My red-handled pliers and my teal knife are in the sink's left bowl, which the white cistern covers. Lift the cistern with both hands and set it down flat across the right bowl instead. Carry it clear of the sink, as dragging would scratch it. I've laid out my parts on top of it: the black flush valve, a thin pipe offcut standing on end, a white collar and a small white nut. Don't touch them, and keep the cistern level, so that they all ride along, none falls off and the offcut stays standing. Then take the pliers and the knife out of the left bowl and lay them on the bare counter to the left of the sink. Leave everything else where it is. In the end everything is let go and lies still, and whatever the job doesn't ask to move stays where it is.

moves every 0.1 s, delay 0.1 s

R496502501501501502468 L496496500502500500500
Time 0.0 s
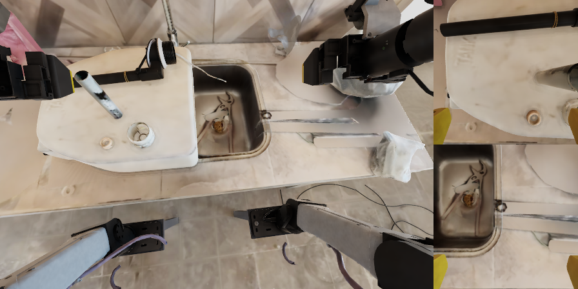C569 R561567315496589546600500509094 L424565301494588547599501510094

R492504501502501504468 L492492499504500501500
R482508503505504508485 L482484499510500501500
R472509502508505513500 L475476499515501501500
R464510500509507517500 L469478499518499497500
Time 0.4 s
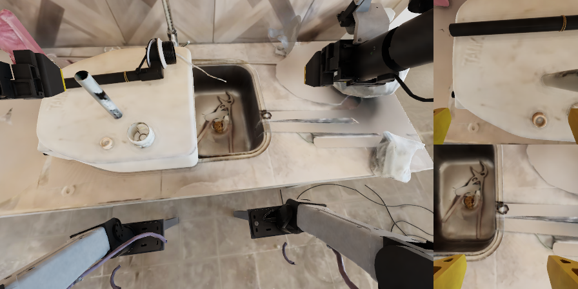C569 R559571317494588548600503508063 L419563301492586550599501514094

R461511500509508520500 L468484499518499493500
R468508499506507518500 L479491501514501493500
R468509499505508519500 L481498504513500490500
R465510501507508520500 L476502506513499488500
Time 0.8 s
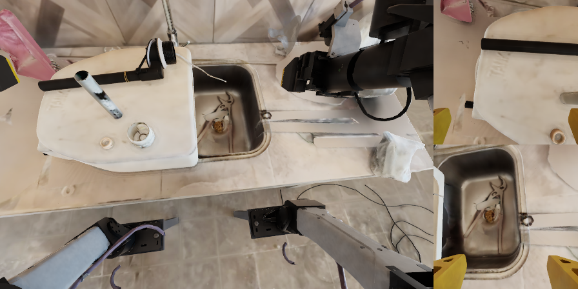C569 R549575318485581557599516503063 L406560300491578562597493523094

R470508499505507517500 L479503505511499489500
R470509498504508518500 L477505507511498487500
R468509501506508519500 L474504507513497487500
R474508499504507516500 L478503506511497489500
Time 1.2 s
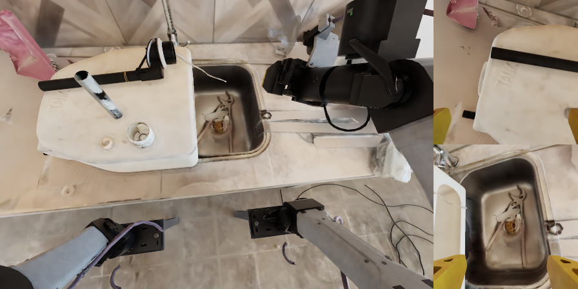C569 R539580320475572565595532500063 L396562300495572569594480528094

R475510499503508517500 L477505506511496486500
R472510502505509519500 L473504506513495485500
R478509500503508516500 L477503505511496487500
R479512499502509517500 L479508506511496484500
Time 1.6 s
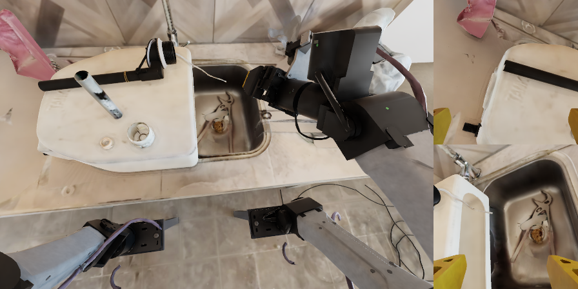C569 R528584321466563570588548499063 L385565301497566575588467533094

R476511503504509520500 L477508507513495482500
R471514502503508523500 L474514507514494478500
R472518501501508524500 L477520507514495475500
R474518501500507525500 L484523508514497474500
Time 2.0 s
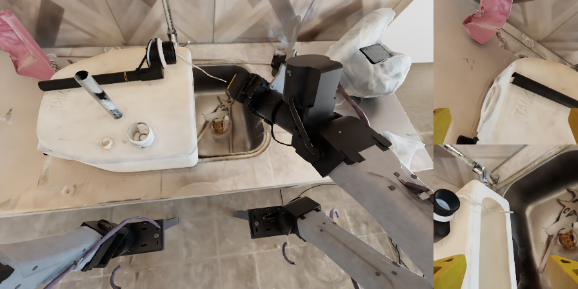C569 R519589322458549576576565500063 L375570302500558581579450536094

R475520501498507525500 L489523508514498474500
R477522501496505524500 L496524509513500474500
R478521501495504525500 L500525509513501473500
R479520501495503525500 L504527508513502473500
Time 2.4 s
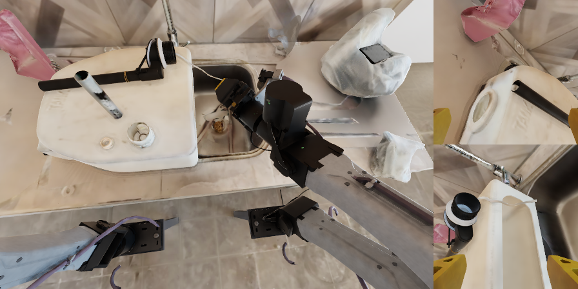C569 R510594323449534580556583501063 L369581305509548587562429532094

R479521501495502525500 L506528508512502472500
R479522500494501524500 L508529507512503472500
R480523500493500524500 L509528507512503472500
R481521500494500522500 L509529506512504472500
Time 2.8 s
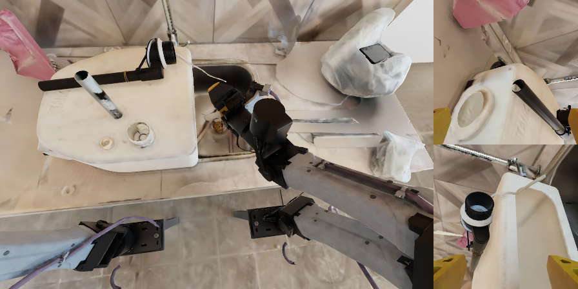C569 R502598324443517580531595502063 L370593307520536591543413524094

R483520500494500519500 L509526505511504472500
R489516499494500513500 L508516504509503478500
R492512500494501510500 L508512503508503480500
R494506501497501509500 L508509502507503482500
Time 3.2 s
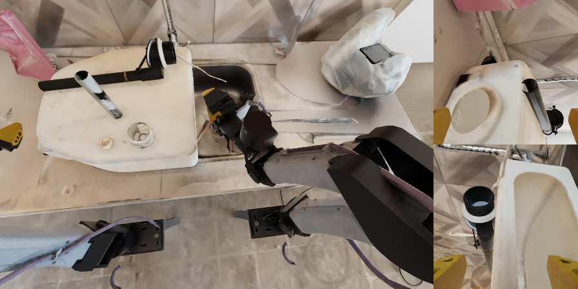C569 R497603325439509579513599499063 L371603309526523594525404516094

R493505501498501509500 L508512502506503481500
R495505501498501506500 L508510501504503482500
R496505500498501504500 L509508500502503482500
R497501500499501504500 L508507500502503485500
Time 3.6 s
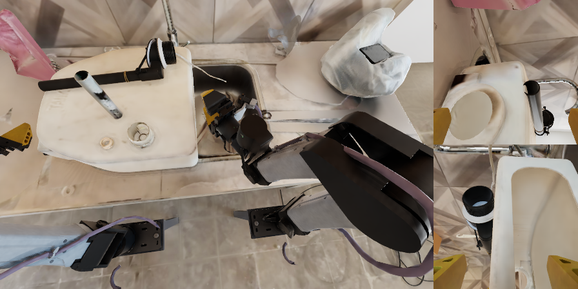C569 R496605325439505579506600498063 L371607310528514595515402510094

R497501500499501503500 L507507500503503487500
R497501500499500503500 L507509500502503486500
R497501500 L508508500500504485500
R498500500 L508508500499504485500
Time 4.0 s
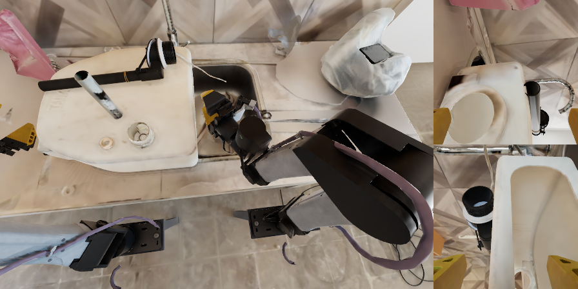C569 R495605325439504579503600497063 L371609310529509595510401506094

R498500500 L507507500500504489500
R498499500 L507505500500503491500
R498499500 L507505500500503492500
R498499500 L507503500500503494500
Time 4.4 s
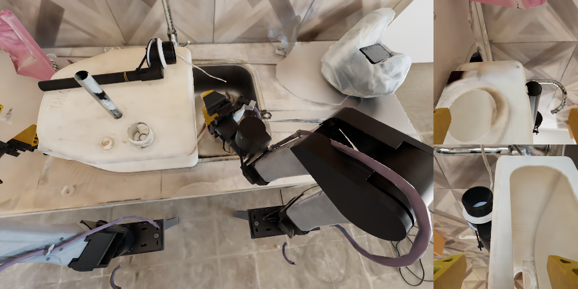C569 R495606325439504579503600497063 L371610310530506595504400505094

R498499500 L506503500499503494500
L506502500499503495500
L505501500500503498500
R500498502 L504499501502503501500
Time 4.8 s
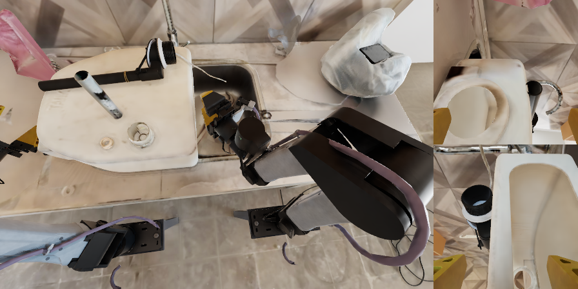C569 R495606325439504579502600497063 L372611310531506595497400507094

L503499501502502501500
L502500501
R500498501 L502502500499500497500
L501502500
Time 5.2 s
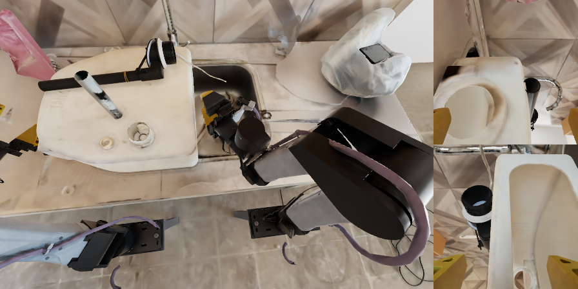C569 R495606325439504579502600497063 L372610311533504594499400505094

hold
hold
hold
hold
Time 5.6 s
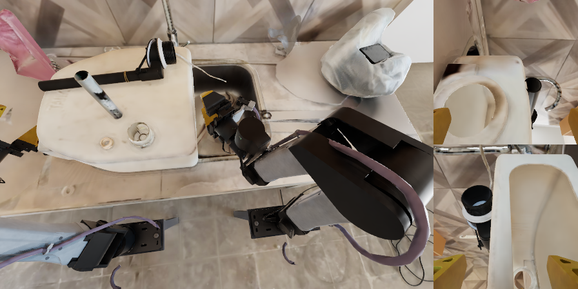C569 R495606325439504579502600497063 L373611310533504594498400505094

hold
hold
hold
hold
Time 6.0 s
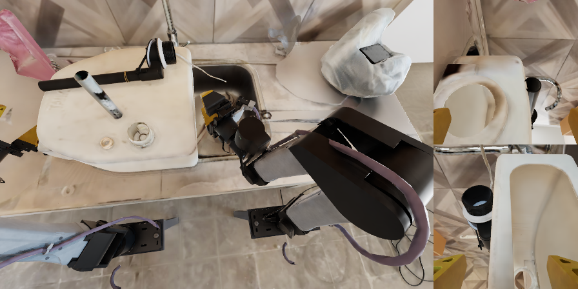C569 R495606325439504579502600497063 L373611310533504594498400505094

hold
R497500501 L504501504501502502486
R493500502500499500500 L509501509502505504486
R486500503500497500500 L516502516504509507493
R482503502499496499500 L519501519506511510500
R484506500498496499500 L515498515506509509500
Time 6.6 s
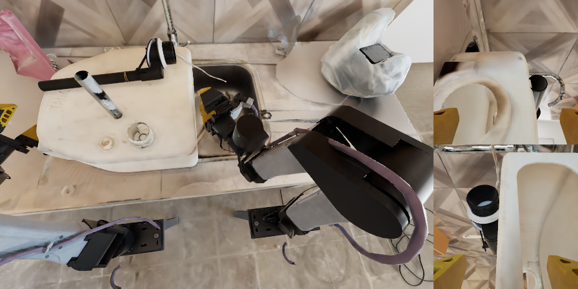C569 R492604326438502579501600498063 L377612314538504593501400504080

R485506499499496499500 L512495513506508509500
R486507500499496499500 L510494511506507507500
R486507500498496499500 L510496510505507506500
R489505499499496499500 L507497508502506502500
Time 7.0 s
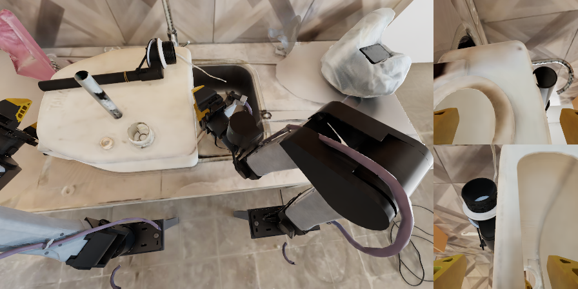C569 R488604327436502577501600498063 L382612319545503589512401497080

R489505498499496499500 L505497506501505501500
R490506497498496499500 L504495505502504502500
R489506497498496499500 L505495506503504504500
R490506497498496499500 L504495506504504504500
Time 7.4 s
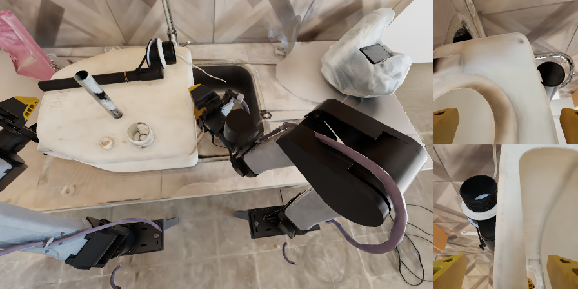C569 R486604328436502577501600498063 L385612320549502587512401496080

R490506497499496499500 L504496505503504504500
R490507497498496499500 L504497504502504501500
R492507496498496499500 L501496503501503501500
R493506496499497499500 L500496502
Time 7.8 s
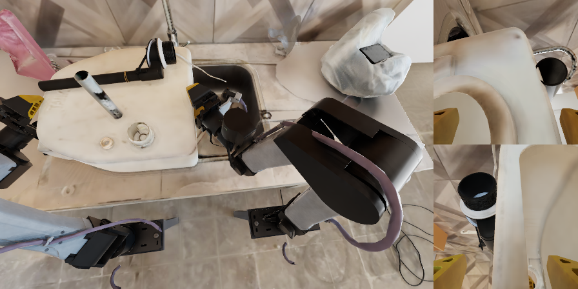C569 R485604329435502576501600498063 L387612322551502586515401493080

R494507496498497499500 L498496502
R494507496498497499500 L498496502
R495505496499497499460 L497496502501501501474
R495506496499497499460 L497496501502501502474
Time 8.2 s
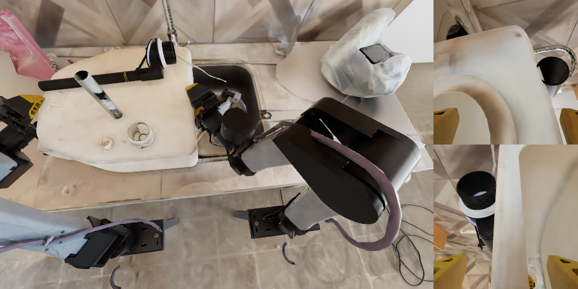C569 R484604328435502576501600498052 L387612322552502586514401493074

R496505496499497499460 L497496501502501502488
R496497496501497500474 L498496501
R496497496501497500475 L498496501
R496497496501497500475 L498496501
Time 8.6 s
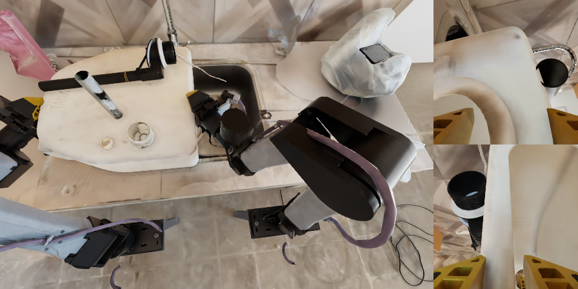C569 R484606328435504576502600496026 L387612322553501585514401492055

R496497496 L498497501
R496497496 L498497501
R497497497 L499497501
R497497497 L499497501
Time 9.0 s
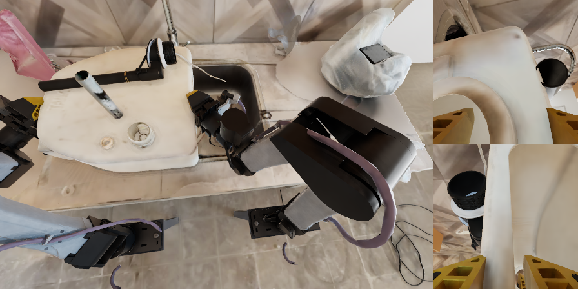C569 R484606328435504576502600496026 L387612322553501585514401492055

R497497497 L499497501
R497497497 L499497501
R497497497 L499497500
R497498497 L499497500
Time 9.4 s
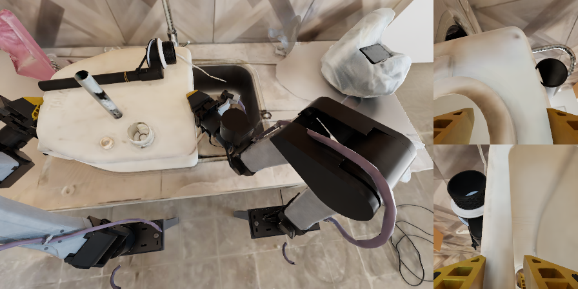C569 R484606328435505575502600496025 L387612322553501585514401492055

R498497497 L499498500
R498498498 L499498500500500501495
R498498498 L500498500500500501495
R498498498 L500498501500500501495
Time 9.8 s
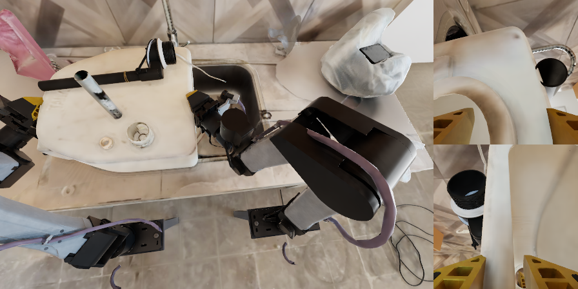C569 R484606328434505575502600496025 L387612322553501585514401492055

R499498498 L500497500500499501505
R499498499 L501497500
R499495499502500501490 L502495500
R499492499 L502492500501500501500
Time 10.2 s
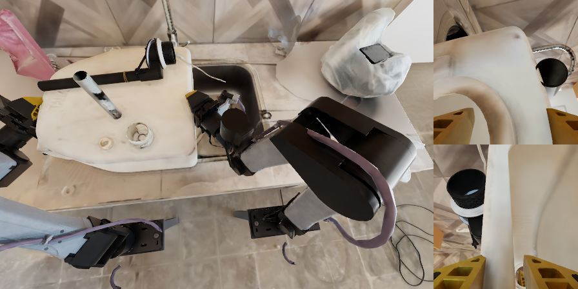C569 R484606328434504575502600496025 L387612322553501585514401492054

R499487499503500502490 L502489500
R499482499505500503490 L503486500501500502500
R499479499505500504490 L503483500
R499477500506500505490 L503481500502500503500
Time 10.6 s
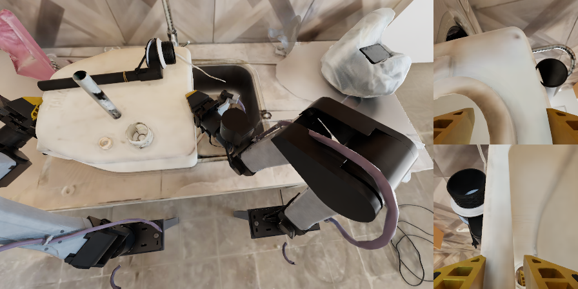C569 R484606328433504574502600496025 L386612322553501585514401492054

R499476500506500505490 L503480500502500503500
R500477500506501505490 L506482498502502503500
R500478501505501504490 L506484498502502503500
R501480501505501504490 L506485498502502503500
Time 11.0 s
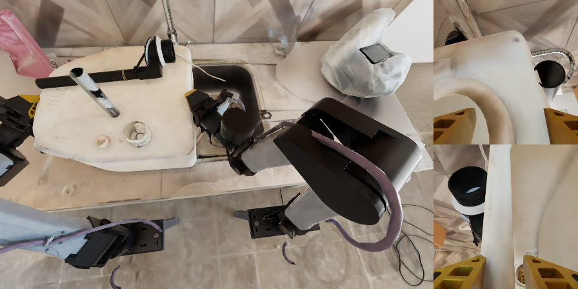C569 R483604327432503574501600497025 L385610323551502586515401493052

R501481501505501504490 L507487498502503503500
R501482502505502504490 L507487498502503503500
R501482502505502504490 L507487497503503503500
R501483502504502504490 L508488497503503503500
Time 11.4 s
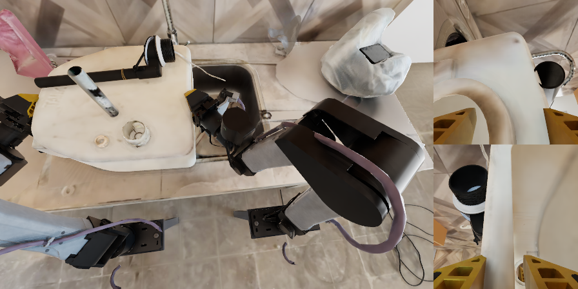C569 R483603327432502573501600498025 L385609323550502587515401493051

R501485502504502503490 L508493497502504502500
R501489502503502503490 L507498497501504500500
R501491502502502502490 L507501498500504500500
R501492502502502502490 L507503498500504500500
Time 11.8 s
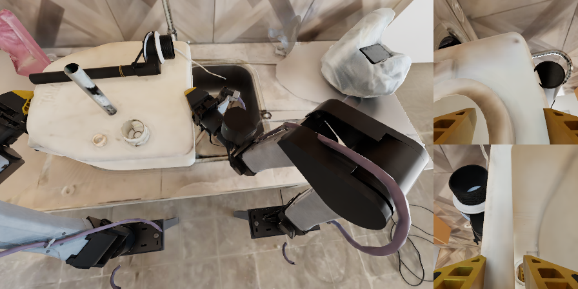C569 R483601327432499573499600500025 L385606323549501587518402491051

R501493502 L507503497500504500500
R501494503 L507503498500504500500
R501494502 L507502498500504500500
R501494502 L507502498500504500500
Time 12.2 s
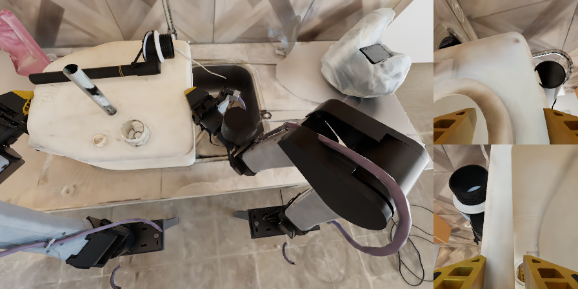C569 R483601327432499573500600501025 L385606323549501587518402491051

R501494503500502502490 L507501498500504500500
R501494502500502503490 L507501498500504499500
R501494502500502503490 L507500498500504500500
R501494503500502503490 L507501498500504499500
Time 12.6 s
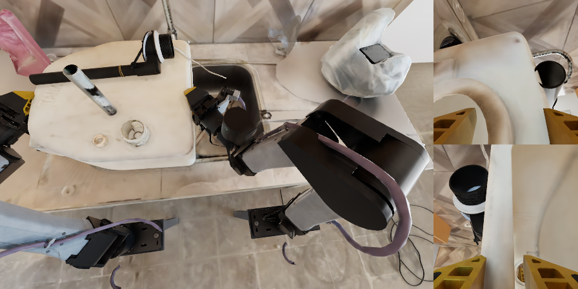C569 R483601327432499573500600502025 L385607323549502587518402492051

R500492503500502503490 L508498498500504499500
R500490503499502503490 L508496498500504499500
R501485503499501503490 L511492498499504499500
R503481504499501503490 L514488499499504499500
R509479506499501503490 L520484500499504500500
R514480508498500503490 L526485501499504500500
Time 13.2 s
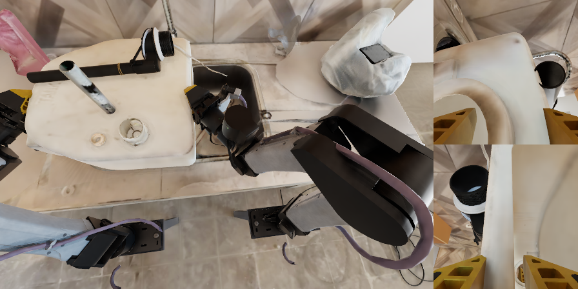C569 R484598327433499574501600501025 L386604322548502587518402492051

R522484510498500503490 L534488504499504500500
R527488510498499503490 L539492505499504500500
R535494509497499502490 L546498506499505499500
R539498507497498502490 L550502506499505498500
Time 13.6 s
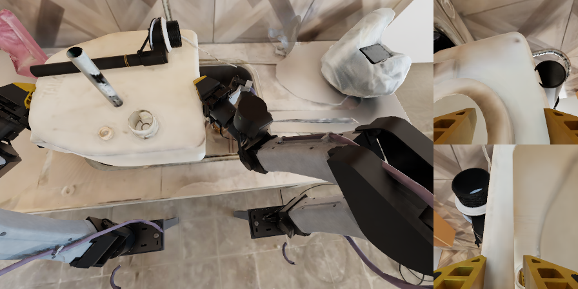C569 R491592330433499575500600502025 L394599323547504588519402494051

R541501505497498502490 L552503506499504497500
R541503504496497503490 L551503506498503497500
R530503502496496503490 L540502505498503497500
R529503501496496504490 L539502505498503497500
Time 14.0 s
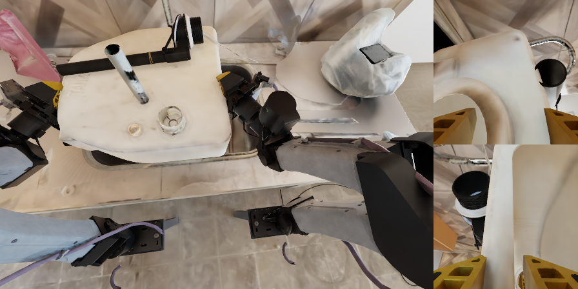C569 R506592333435499576501600502025 L409599325548504587520402493051

R532503501495496503490 L542502505498503496500
R531503500495496503490 L541503505498503496500
R533502500496496504490 L543502506498503496500
R535504500496496504490 L545503506498502497500
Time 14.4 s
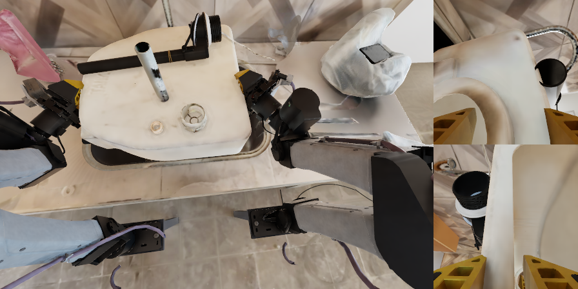C569 R518591334434499575501600503025 L420599326549504587520402493051

R533505500495496504490 L543503505498502497500
R533505500495496504490 L543504506498502496500
R534505502495496504490 L544504506498502496500
R530505502494496504490 L540504506498501496500
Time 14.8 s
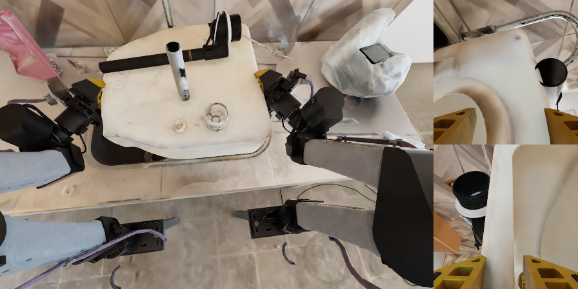C569 R531591335435498576502600504025 L433599328549504587520402493051

R531505504494495504490 L540504506497501497500
R533504506494494505490 L543504507498501497500
R526504506494494505490 L537503507498501497500
R527504506494494505490 L537504506498501497500
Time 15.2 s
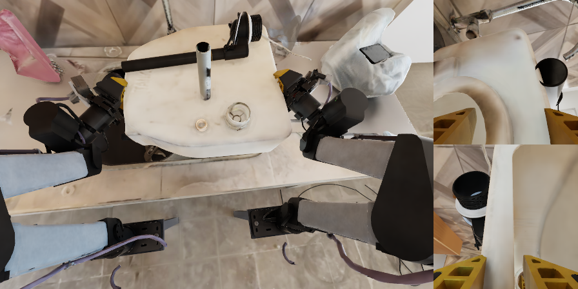C569 R543591336435498576502600504025 L446599329550504587520402493051

R530504506494494505490 L539503506498501497500
R532505506494494505490 L542504507498501497500
R531507505494495505490 L540506506498501497500
R524511503493495506490 L533509506498500497500
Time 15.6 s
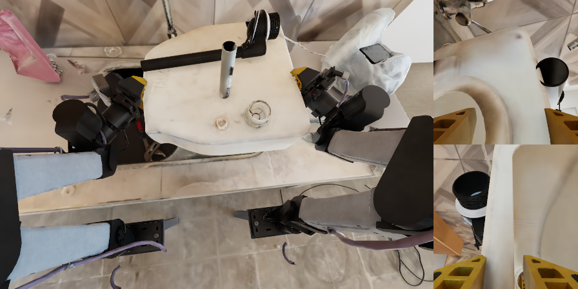C569 R555590338435498576503600505025 L458599331550505586520402494051

R520516503492495506490 L529512506498500497500
R513522502491495507490 L522518506498501497500
R508526501491496507490 L517522505497501497500
R503530500491496507490 L512525504497501498500
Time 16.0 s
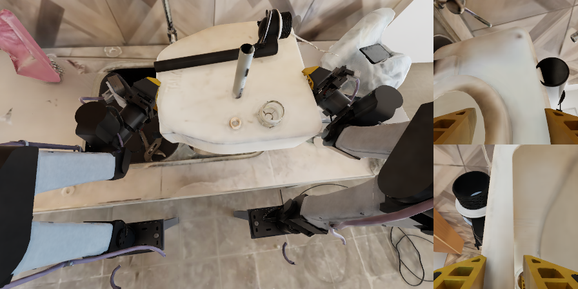C569 R562591339434497575503600507025 L465601331549503587520402492051

R501530499490496507490 L509525504497501498500
R499526498490496507490 L508521504496502498500
R499525497490496507490 L507520503496502498500
R498524497491496507490 L507518503497502498500
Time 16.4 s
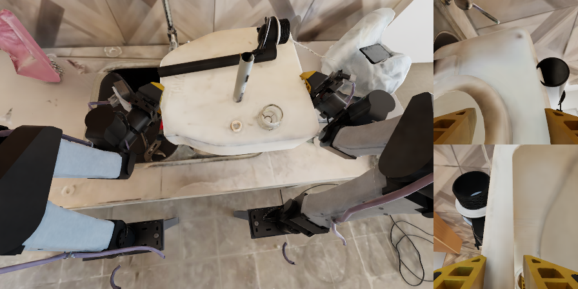C569 R563595340434497575504600507025 L466605332549504587520402493051

R498526496490496507490 L507519503497502498500
R498524496489496507490 L507517502497501498500
R498523495489496507490 L506516502497501498500
R498524495490497508490 L506517502497501498500
